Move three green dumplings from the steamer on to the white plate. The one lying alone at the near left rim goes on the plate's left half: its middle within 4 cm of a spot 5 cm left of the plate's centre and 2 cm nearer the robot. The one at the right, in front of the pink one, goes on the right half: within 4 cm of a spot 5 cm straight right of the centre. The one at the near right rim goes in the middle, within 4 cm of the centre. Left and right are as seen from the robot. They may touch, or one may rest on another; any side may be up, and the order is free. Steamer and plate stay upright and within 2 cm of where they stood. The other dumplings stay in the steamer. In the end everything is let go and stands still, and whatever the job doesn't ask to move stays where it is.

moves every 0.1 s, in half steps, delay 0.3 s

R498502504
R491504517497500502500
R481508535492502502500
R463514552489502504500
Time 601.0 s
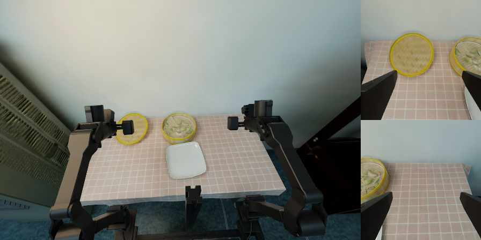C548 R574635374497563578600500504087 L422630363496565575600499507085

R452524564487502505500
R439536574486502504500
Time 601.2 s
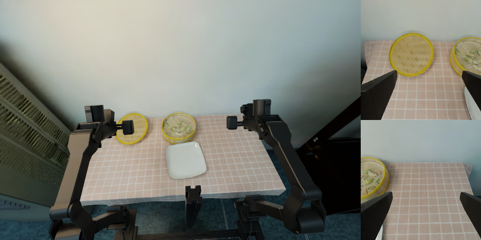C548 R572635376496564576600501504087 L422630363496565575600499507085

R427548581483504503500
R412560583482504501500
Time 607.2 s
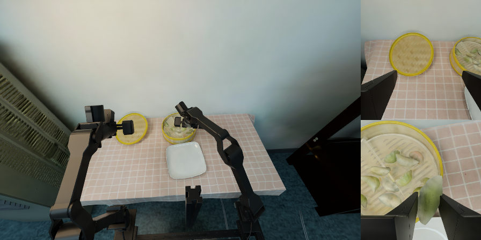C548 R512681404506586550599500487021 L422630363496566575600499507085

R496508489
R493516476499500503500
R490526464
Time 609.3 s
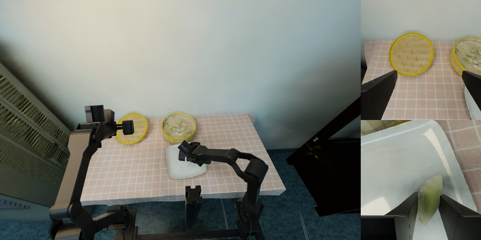C548 R517707360504588548599502487021 L422630363496566575600499507085

R497512499
R500516500
R500516500
R500514500
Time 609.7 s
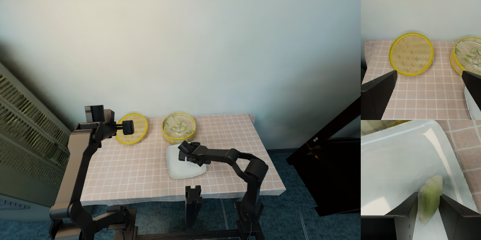C548 R517708360504588548599503487021 L422630363496566575600499507085

R500512500
R500508500499498498514
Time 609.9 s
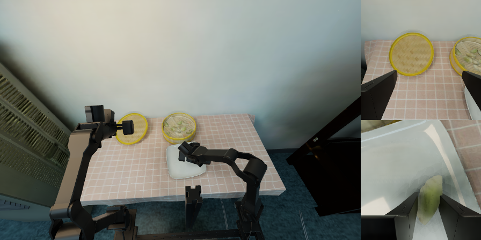C548 R517710360504588548599503487021 L422630363496566575600499507085

R503504501499500498514
R501500502500500500509
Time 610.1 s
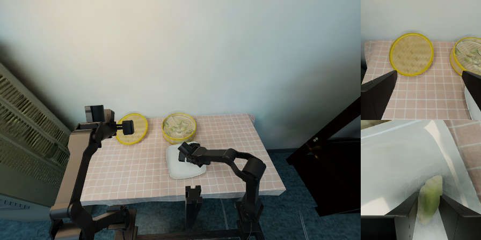C548 R517711360504588548599503487021 L422630363496566575600499507085

hold
hold
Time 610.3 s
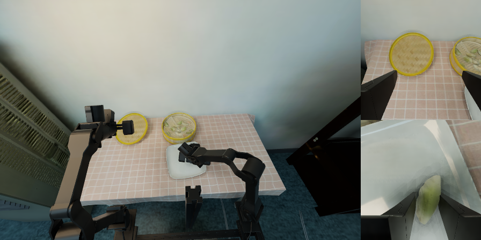C548 R517711360504588548599502487037 L422630363496566575600499507085

hold
hold
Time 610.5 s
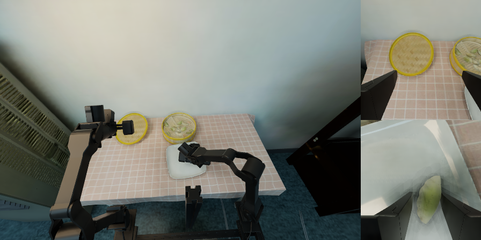C548 R517711360504588548599502487034 L422630363496566575600499507085

R502482515
R506466529502500499500
R503456545503492493500
R498458548500484488500
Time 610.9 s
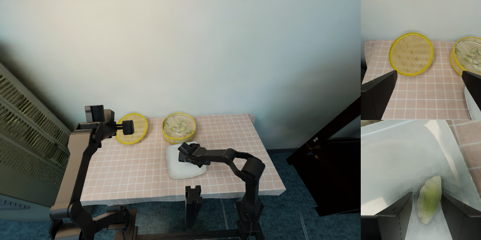C548 R517710361504588548599502487034 L422630363496566575600499507085

R495462550499476482500
R493468551498470480500
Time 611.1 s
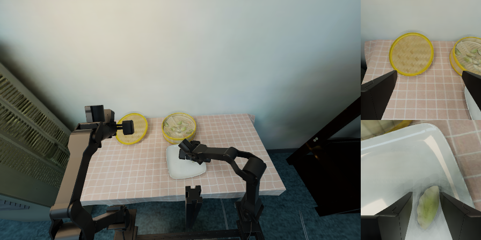C548 R518707364504587549599502488034 L422630363496566575600499507085

R492472549498468480500
R492472549498468480500
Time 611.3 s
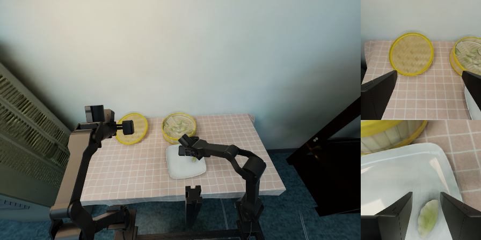C548 R517703369505587549600497495034 L422630363496566575600499507085

R492470549498470480500
R491470547497470479500
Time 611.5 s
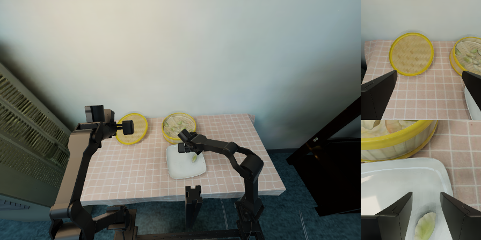C548 R516699375505587548599489509034 L422630363496566575600499507085

R492470549498470480500
R494472548498468480500
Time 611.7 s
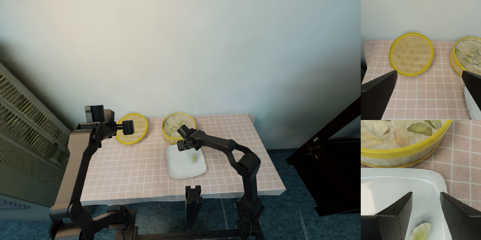C548 R515697379506587548597484517034 L422630363496566575600499507085

R492472549498468480500
R491470547497468479500
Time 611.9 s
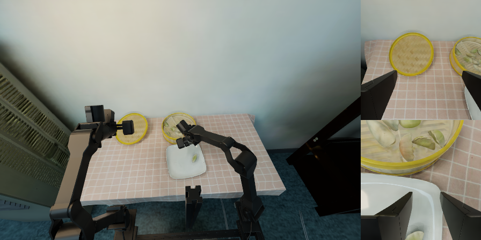C548 R514693385507588548593477530034 L422630363496566575600499507085

R492470549498470478500
R492470549498470480500
